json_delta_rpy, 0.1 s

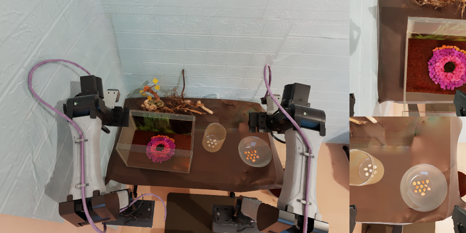R 275 -274 316, 47 -1 -88, 2 -100 2, 90. L 272 279 308, 44 0 -90, 2 -100 1, 90. Camera -101 28 914, 55 3 -84, 6 -100 0

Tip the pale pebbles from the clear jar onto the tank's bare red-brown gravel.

{"right": {"position": {"x": 2.1, "y": 2.5, "z": -2.4}, "rotation": {"roll": 1.0, "pitch": 0.8, "yaw": -1.4}, "grip": 0.56}, "left": {"position": {"x": 2.1, "y": 0.6, "z": 11.1}, "rotation": {"roll": -0.1, "pitch": -1.3, "yaw": 0.5}}}
